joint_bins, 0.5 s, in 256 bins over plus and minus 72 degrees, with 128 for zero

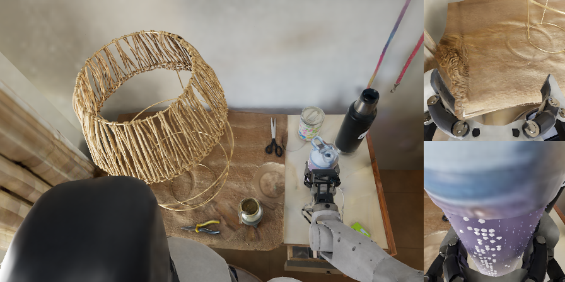R joints -23 -6 -30 -110 1 27 -50, 460 -392 135, 100 0 -1, 0 -100 0, 81. L joints 155 -84 -120 -130 66 -35 2, 247 343 140, 93 -25 -28, -25 -97 4, 126. Camera 2 -198 1086, 49 16 -86, 8 -99 -14

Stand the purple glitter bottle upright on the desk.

126 125 128 131 130 127 125 82 128 128 128 128 128 128 128 255
